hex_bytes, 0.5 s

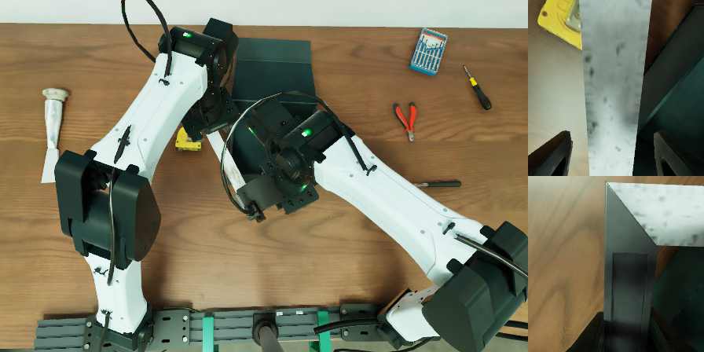R 52 650 181, -9 100 -4, -47 0 89, 23. L -83 654 316, -1 100 -2, 89 2 47, 52. Camera 785, 3 95 32, 100 -4 0

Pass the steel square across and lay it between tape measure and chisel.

800800800800800800FFF7FC8048178008008007AA
